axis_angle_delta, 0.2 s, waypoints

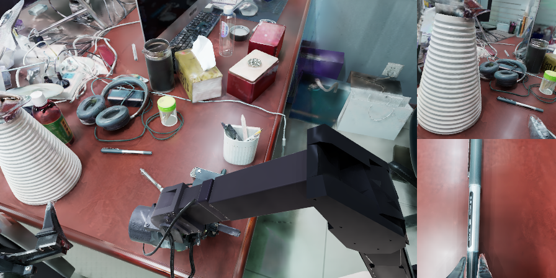R 257 -29 14, 52 -37 -77, -57 -82 1, 9. L 243 286 168, 100 -4 -2, -4 -99 11, 88. Camera -32 36 606, 64 -15 -76, -23 -97 0

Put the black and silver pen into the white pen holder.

right position: -0.2 0.0 4.7; rotation: 0.49 -0.41 -0.77 0.2; gripper: 0.0
left position: 0.0 0.0 0.0
